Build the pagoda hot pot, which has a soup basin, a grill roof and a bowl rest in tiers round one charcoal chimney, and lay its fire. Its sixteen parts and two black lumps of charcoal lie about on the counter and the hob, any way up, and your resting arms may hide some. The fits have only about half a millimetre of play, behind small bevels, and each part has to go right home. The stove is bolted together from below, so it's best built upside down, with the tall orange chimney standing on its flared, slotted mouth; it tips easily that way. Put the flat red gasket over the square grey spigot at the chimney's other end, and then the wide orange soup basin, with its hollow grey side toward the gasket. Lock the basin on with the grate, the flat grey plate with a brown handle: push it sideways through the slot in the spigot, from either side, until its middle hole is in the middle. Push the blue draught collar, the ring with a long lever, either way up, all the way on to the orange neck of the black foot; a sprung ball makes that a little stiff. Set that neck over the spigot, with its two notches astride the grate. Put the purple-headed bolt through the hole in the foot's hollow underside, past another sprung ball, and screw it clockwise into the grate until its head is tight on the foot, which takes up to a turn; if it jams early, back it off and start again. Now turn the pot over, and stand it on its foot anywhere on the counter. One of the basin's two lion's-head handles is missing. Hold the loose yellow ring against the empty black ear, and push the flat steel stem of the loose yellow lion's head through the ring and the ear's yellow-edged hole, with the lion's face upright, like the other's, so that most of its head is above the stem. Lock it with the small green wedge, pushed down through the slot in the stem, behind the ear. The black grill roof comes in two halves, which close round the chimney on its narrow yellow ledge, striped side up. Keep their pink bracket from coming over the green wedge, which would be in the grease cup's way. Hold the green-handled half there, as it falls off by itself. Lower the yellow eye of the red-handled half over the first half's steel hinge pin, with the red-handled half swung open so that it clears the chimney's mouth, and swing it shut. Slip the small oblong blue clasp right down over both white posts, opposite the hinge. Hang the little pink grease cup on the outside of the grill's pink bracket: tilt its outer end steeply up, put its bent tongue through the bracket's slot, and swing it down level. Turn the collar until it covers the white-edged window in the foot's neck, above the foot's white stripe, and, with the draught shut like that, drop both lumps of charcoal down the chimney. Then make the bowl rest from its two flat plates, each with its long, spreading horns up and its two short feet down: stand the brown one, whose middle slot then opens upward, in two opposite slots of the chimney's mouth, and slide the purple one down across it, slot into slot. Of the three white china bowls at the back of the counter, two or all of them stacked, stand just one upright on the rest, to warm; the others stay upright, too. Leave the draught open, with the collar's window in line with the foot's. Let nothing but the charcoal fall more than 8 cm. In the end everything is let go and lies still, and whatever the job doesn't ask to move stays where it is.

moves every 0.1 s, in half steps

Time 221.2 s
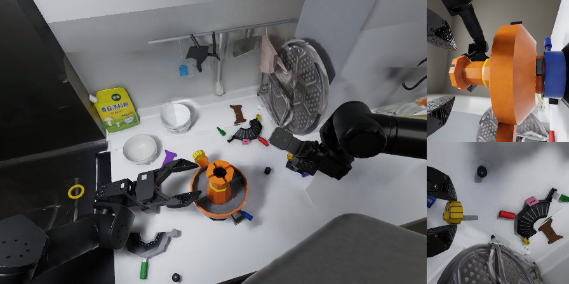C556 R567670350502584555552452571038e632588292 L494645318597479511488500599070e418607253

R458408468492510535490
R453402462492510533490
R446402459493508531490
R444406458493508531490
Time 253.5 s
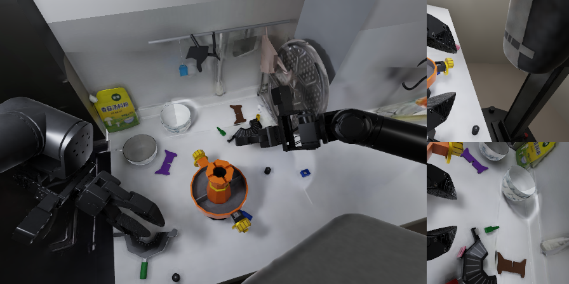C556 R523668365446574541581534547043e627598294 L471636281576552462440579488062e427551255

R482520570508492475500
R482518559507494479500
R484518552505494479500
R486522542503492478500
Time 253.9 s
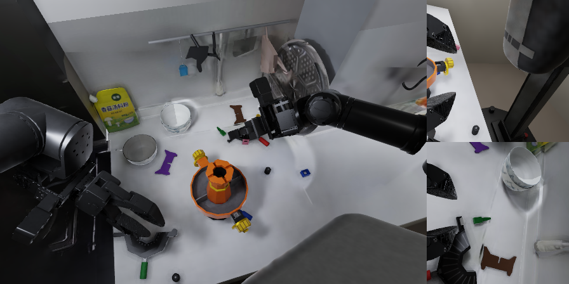C556 R520673376456580540583518553043e612596302 L471636281576552462440579488062e427551255

R487518538504492482500
R491512529503494486500
R493512521503494488500
R492510517503494488500
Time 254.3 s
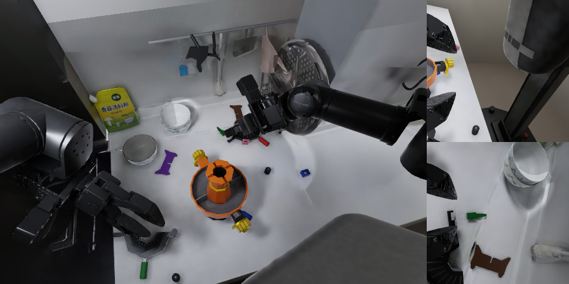C556 R518677381463584540581509558043e602595306 L471636281576552462440579488062e427551255

R495510513502496490500
R493508511502496492500
R498508510502496492500
R496506509501498494500
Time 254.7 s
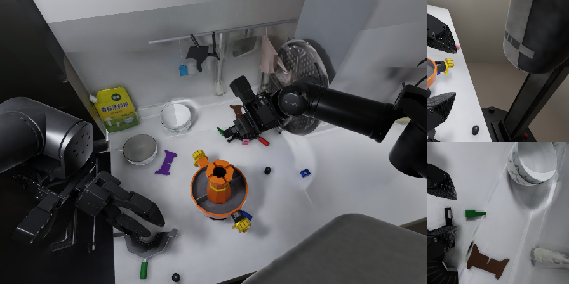C556 R517679383467586540580503560043e597594307 L471636281576552462440579488062e427551255

R496504509501498494500
R496506509501496494500
R494502507
R499498504
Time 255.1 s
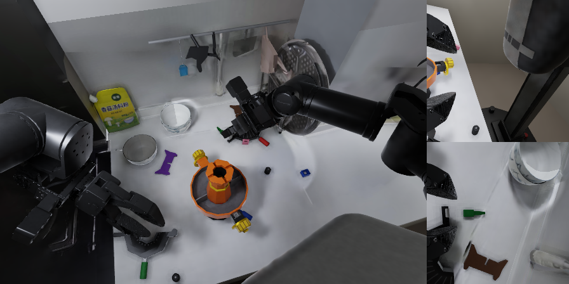C556 R517681384469586539579501561043e593594308 L471636281576552462440579488062e427551255

hold
R500496502
hold
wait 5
R494520509
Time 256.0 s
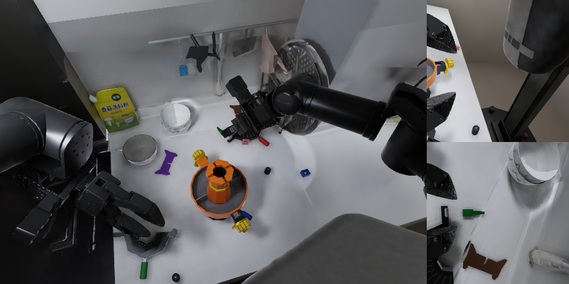C556 R516681384469586540579500562043e593594308 L471636281576552462440579488062e427551255

R488536516
R489532510
R492528506
R493524511
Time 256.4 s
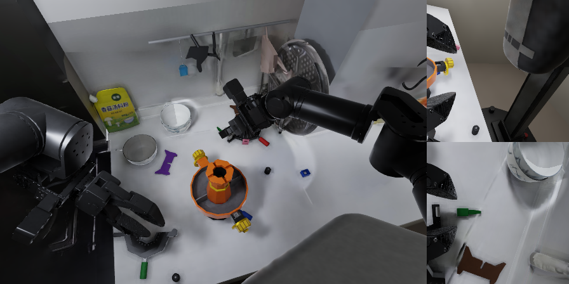C556 R514686387469586540579500562043e588596308 L471636281576552462440579488062e427551255

R492526506
R494520507
R495516505
R495514505
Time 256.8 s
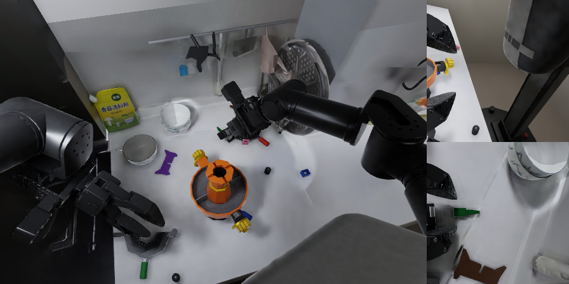C556 R513689388469586540579500562043e584598308 L471636281576552462440579488062e427551255

R495514505
R495514505
R497514503
R498512501
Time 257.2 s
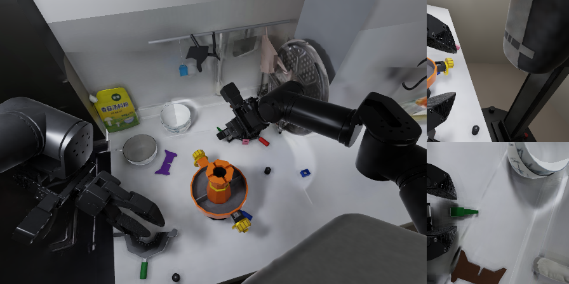C556 R513692389469586540579500561043e582599308 L471636281576552462440579488062e427551255

R498506501500498500460
R498504500500498500460
R498502500500500500468
R498500501500500500486
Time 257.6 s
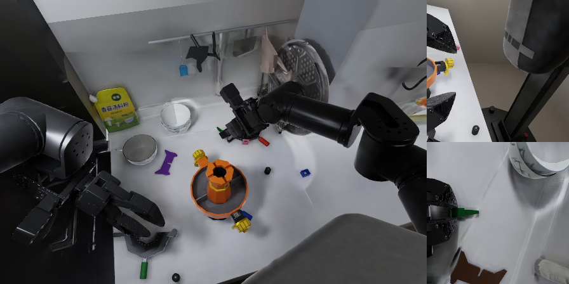C556 R513692389469586539578500562015e581599308 L471636281576552462440579488062e427551255

R498500500500500500486
R500500500500500500486
hold
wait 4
R500476500
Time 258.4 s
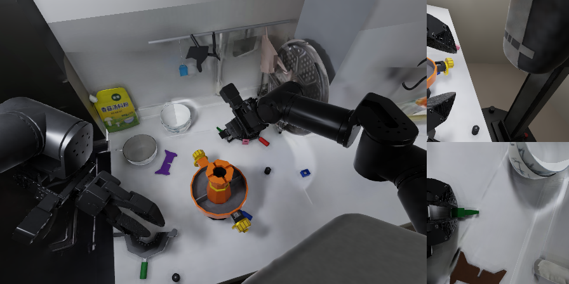C556 R513692389469587539578500562015e581599308 L471636281576552462440579488062e427551255

R500450500
R495432503
R495432503
R496460501
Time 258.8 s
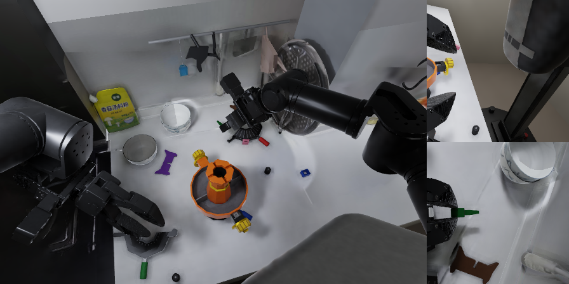C556 R513681389469587539578500562015e584594309 L471636281576552462440579488062e427551255

R498484501
hold
hold
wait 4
R500496500503484495490
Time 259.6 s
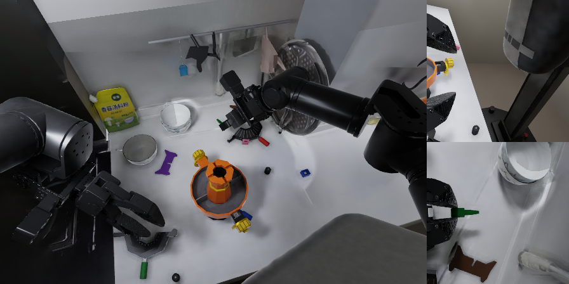C556 R512680389468587539577500564015e584593309 L471636281576552462440579488062e427551255

R500494498506468491490
R499484498509464490490
R499480496509464490490
R501474496508462492490
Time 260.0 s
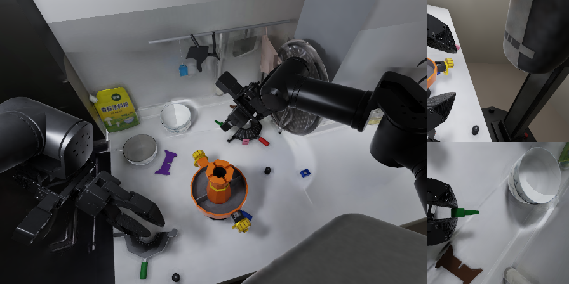C556 R512677388464587534557492582015e585588309 L471636281576552462440579488062e427551255

R503470495510462492490
R504464491510464492490
R501462486510462492490
R501456486512462493490
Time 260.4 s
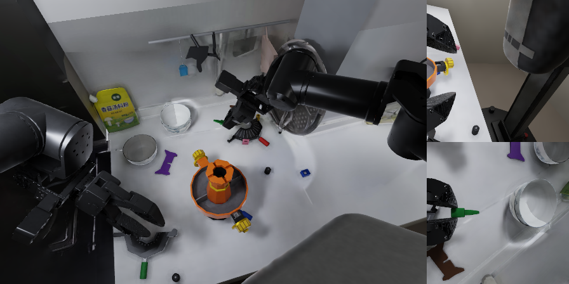C556 R512670385460587530532483593015e590582309 L471636281576552462440579488062e427551255

R502456482510462492490
R503452480510462494490
R503450480512462495490
R504450476511464496490
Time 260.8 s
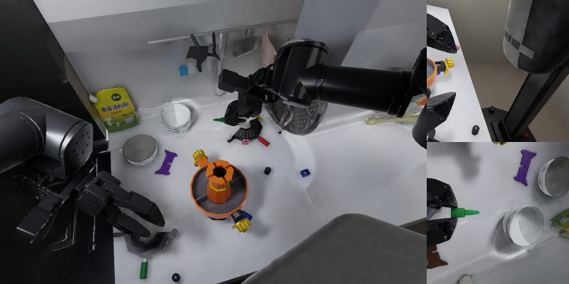C556 R512660381456586524505475597015e596575308 L471636281576552462440579488062e427551255

R503450472511464496490
R504450472513462497490
R503448470513462497490
R505450468511464496490
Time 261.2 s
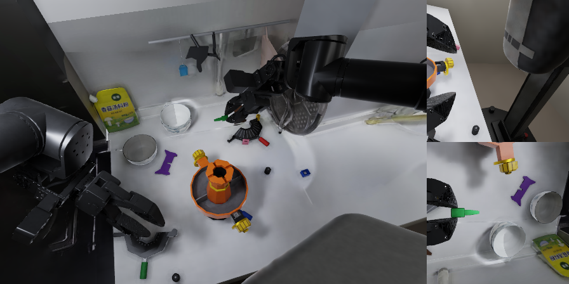C556 R513650374452585519478467592015e603569305 L471636281576552462440579488062e427551255

R504448466513462499490
R506450466513464499490e539490484
R506452464513464499490
R499452461514462501490
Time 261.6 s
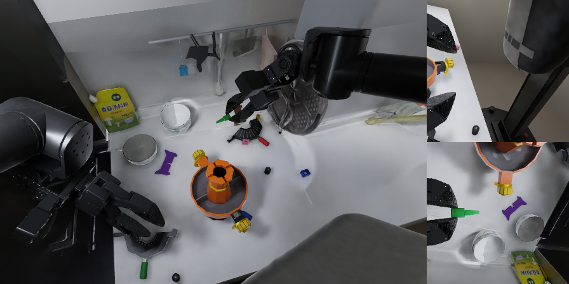C556 R513640367448584513454459579015e610566302 L471636281576552462440579488062e427551255

R501454461514464501490
R503456460514464501490
R506458458514464503490
R506460458516464504490
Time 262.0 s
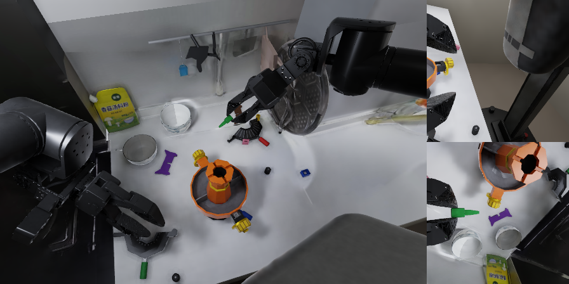C556 R514631358443582507436451559015e616565299 L471636281576552462440579488062e427551255

R505462460516466504490
R502466457516466504490
R504468458516464504490
R504472456517464506490
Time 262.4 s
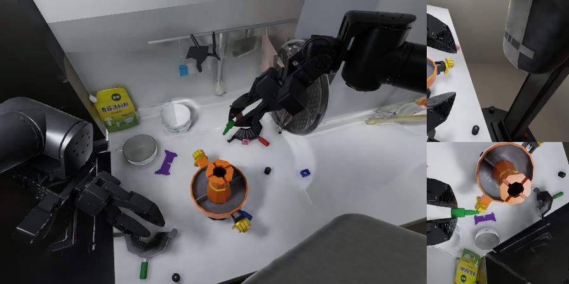C556 R514625348440580500425443534015e620565297 L471636281576552462440579488062e427551255

R505474460517466506490
R504480456517466506490
R502482457517468508490
R504486458517468508490
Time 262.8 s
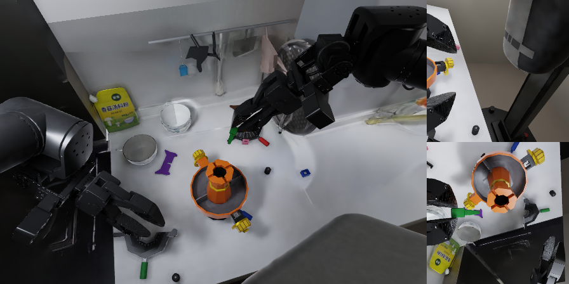C556 R515620339436577494423436507015e622566296 L471636281576552462440579488062e427551255

R504490456519466508490
R504494456519466508490
R504498458519468508490
R503500460518468510490
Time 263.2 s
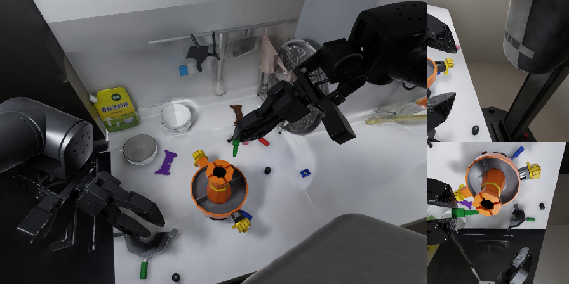C556 R515619330433573489430432479015e624567295 L471636281576552462440579488062e427551255

R504504458518468510490
R503508460518468510490
R502510457518468512490
R501514461518470512490
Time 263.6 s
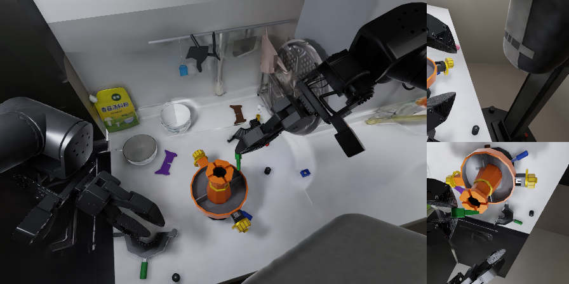C556 R516621321430569483443431454015e625570295 L471636281576552462440579488062e427551255

R503516460520470513490
R503518462520468513490
R503522462520468513490
R500526465522470513490
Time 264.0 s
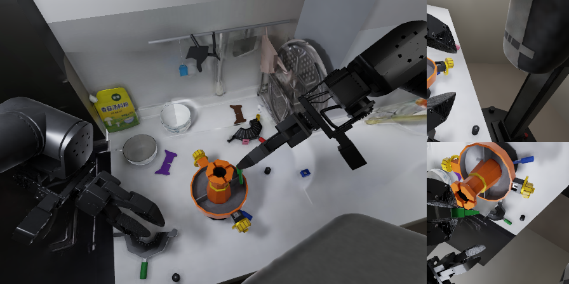C556 R516625314428565477463436433015e628576294 L471636281576552462440579488062e427551255

R502528464521470515490
R502530466521472515490e519542488
R503532468521472515490
R501534469521472517490
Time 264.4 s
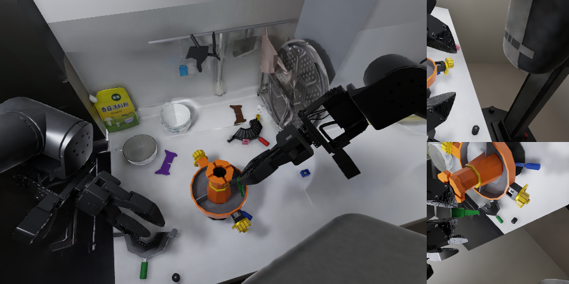C556 R516631308426561472486445418015e632583292 L471636281576552462440579488062e427551255

R503536472521472517490
R503538472519472515490
R502540474521474515490
R503540478521474517490
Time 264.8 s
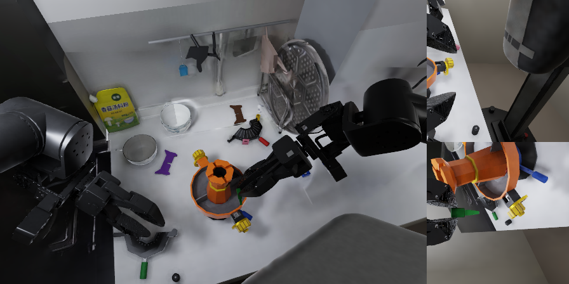C556 R516637304424556466510460409015e636588288 L471636281576552462440579488062e427551255

R506544477521474517490
R505544481521476517490
R504540482519478515490
R504528491510488509490
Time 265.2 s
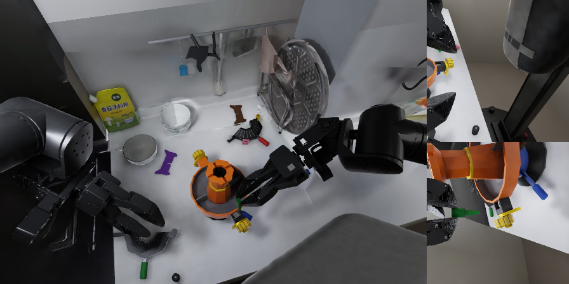C556 R516644301424552462530476408015e638593285 L471636281576552462440579488062e427551255

R504522493508488508490
R501522494514486510490
R503524497512488509490
R503518497506492508490
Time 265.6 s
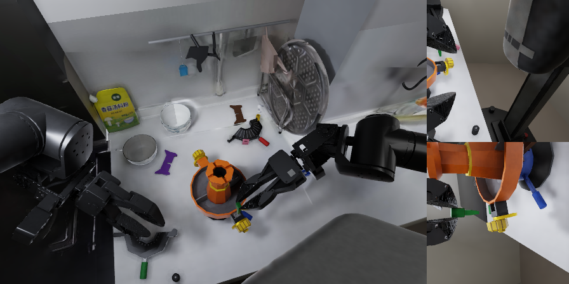C556 R516647299424550459540487409015e639595284 L471636281576552462440579488062e427551255

R502518499507492506490
R502516499510490509490
R500516498510490509490
R502520499510490509490
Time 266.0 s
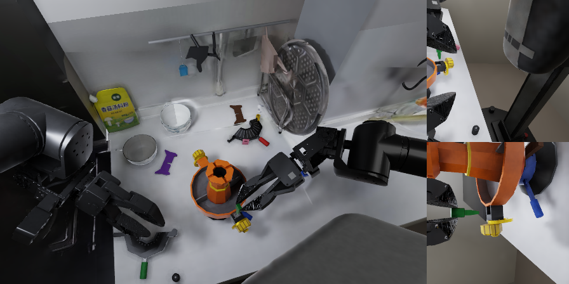C556 R517649299423548458547497412015e639597283 L471636281576552462440579488062e427551255

R500514498507494506490
R502510500
hold
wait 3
R498510500
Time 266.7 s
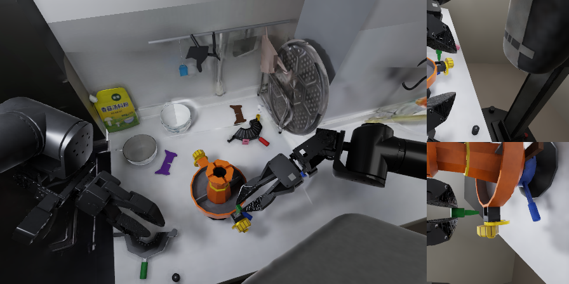C556 R517651299423548457548499412015e639598283 L471636281576552462440579488062e427551255

R498520500
R500522500
R500520500500498500490
R500516500
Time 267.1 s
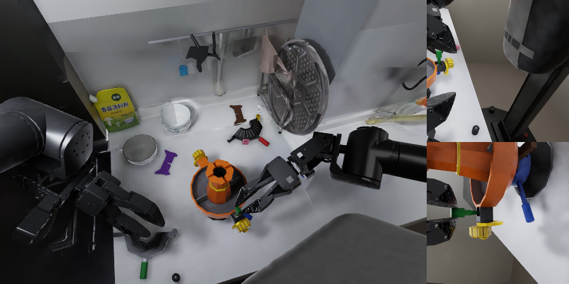C556 R517654299424548457549500413015e638599284 L471636281576552462440579488062e427551255

R500512500
R500512500
R500512500
R500514500
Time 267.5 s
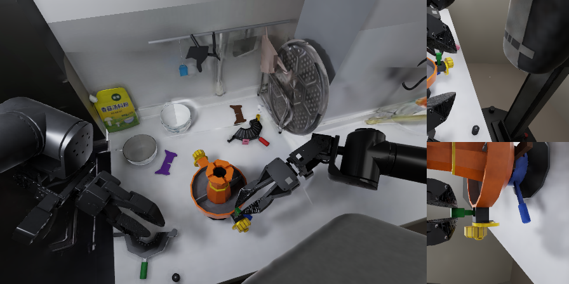C556 R517656299424548457549500413015e637600284 L471636281576552462440579488062e427551255

R500518498
R500514500
R500512500
R500510502
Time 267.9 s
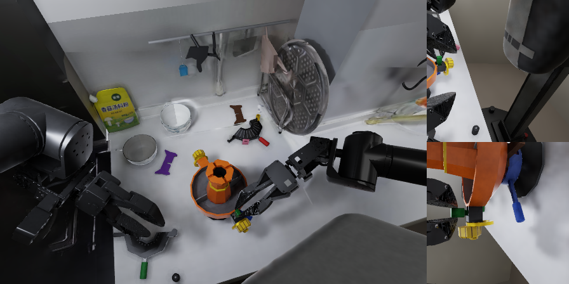C556 R517659299424548456549500413015e637601284 L471636281576552462440579488062e427551255

R500510502
R500508500
R500504500
hold
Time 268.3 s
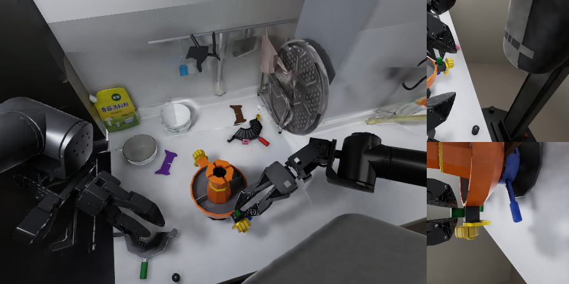C556 R517660299424548456549499413015e637601284 L471636281576552462440579488062e427551255

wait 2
R500500502500502500514
R500500502500500500512
R500500500500500500510
hold
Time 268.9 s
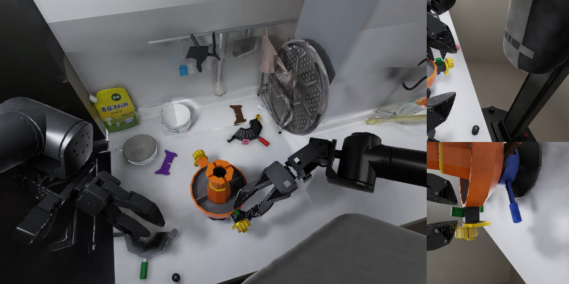C556 R517660299424548457549500413025e637601284 L471636281576552462440579488062e427551255

hold
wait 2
R514492510
R529482517
R521486515
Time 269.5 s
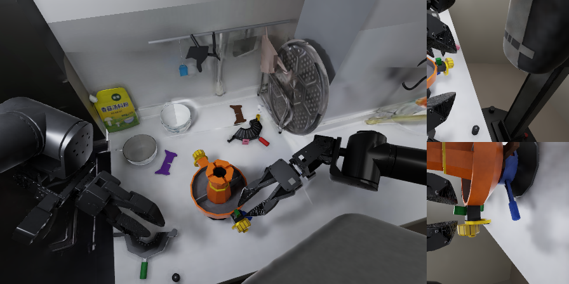C556 R520659301424548457549499413026e638600283 L471636281576552462440579488062e427551255

R517486514
R520484513
R521484517
R515486514
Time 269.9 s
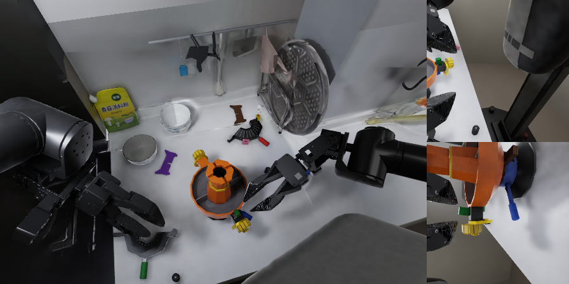C556 R524656303424548457549499413026e640599282 L471636281576552462440579488062e427551255

R514488511
R510490509
R510492509
R508492508
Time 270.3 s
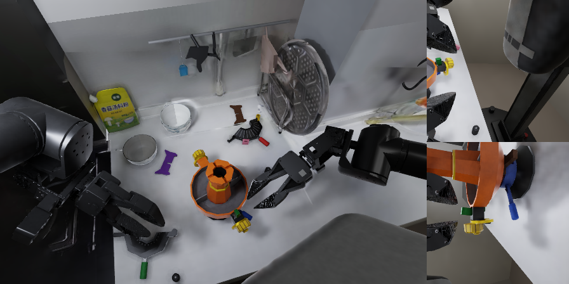C556 R526655304424548457549499413026e641598281 L471636281576552462440579488062e427551255

R510490509
R508490508
R504494507
R501496502
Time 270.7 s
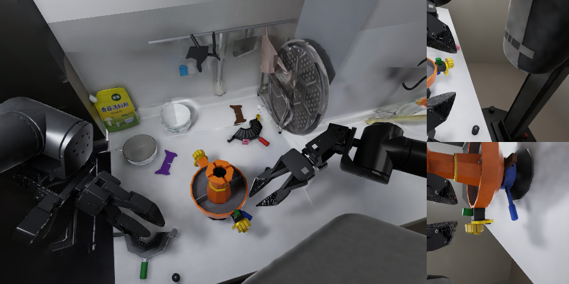C556 R527654305424548457549499413026e641598281 L471636281576552462440579488062e427551255

hold
hold
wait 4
L500502498e499500498
L497508495503502503500e497500495
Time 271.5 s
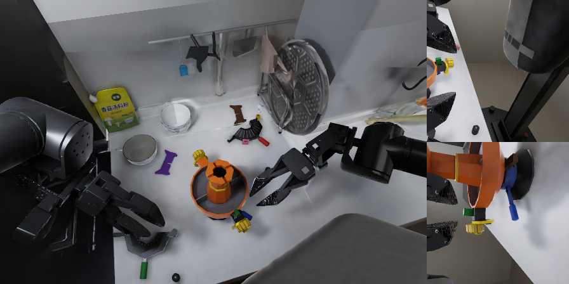C556 R527654305424548457549500413026e641597281 L471637281576553462439579489062e427551255

L492518490505504505500e492500492
L489526485507504506500e488500489
L488534481507506506500e487500487
L483542477508506510500e483502484
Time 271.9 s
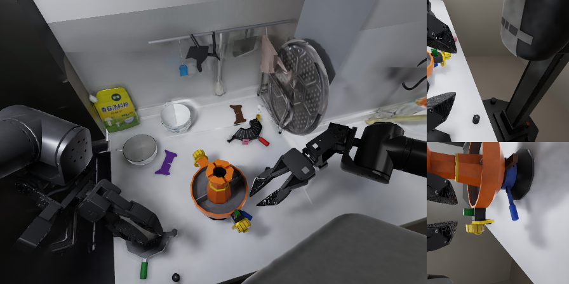C556 R527654305424548457549500413026e641597281 L468643278571559462435576496062e424551253

L481548477511506513500e478502478
L483550477513506513500e477502476
L482554479515506514500e475502474
L482558481515506514500e475504474
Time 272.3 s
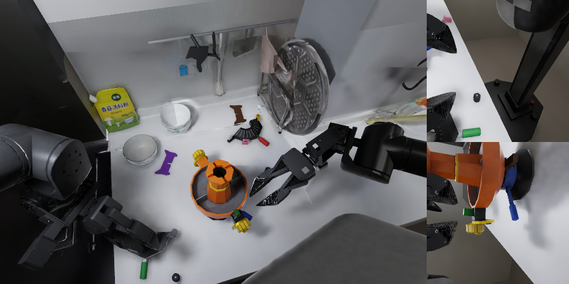C556 R527654305424548457549500413026e641597281 L464655274562570465427568507062e420552248

L483558484517504516500e474506471
L487558487519502517500e473506467
L490556489519500517500e471508464
L490554491518498519500e473510465
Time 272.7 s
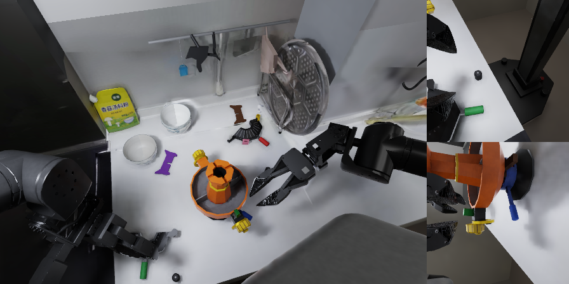C556 R527654305424548457549500413026e641597281 L460667273550583475418555517062e415553242

L493548496518496519500e473510465
L494542499518494521500e474512463
L494538499518494521500e474512463
L494532499518492519500e476514462
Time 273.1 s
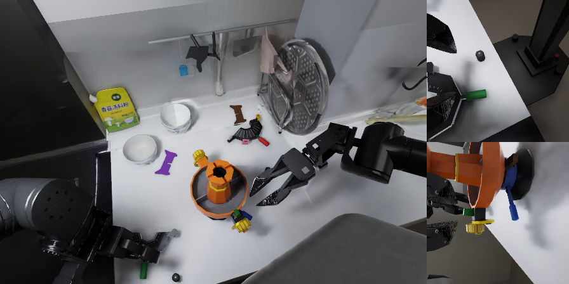C556 R527654305424548457549500413026e641597281 L458677274536593490410538520062e410555235

L494526499516490520500e478514462
L495520497514488520500e479516466
L495514497512488519500e481516467
L494510492510488519500e481518467
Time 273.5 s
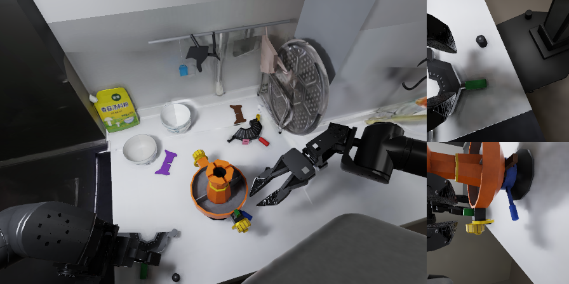C556 R527654305424548457549500413026e641597281 L455681274521598502403520515062e406558228

L496506493510488517500e483518469
L495502488508486516500e486516470
L493498484505488515500e488516473
L495496485503490513500e489516477
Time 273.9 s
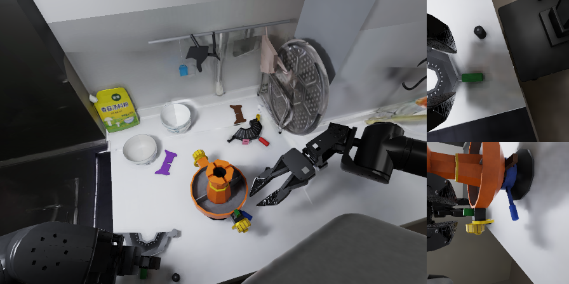C556 R527654305424548457549500413026e641597281 L453681272507599508400507507062e403562223

L495494488504490511500e490514479
L496494489504490509500e492510482
L497496487503492507500e495508486
L499496487501496506500e496508491
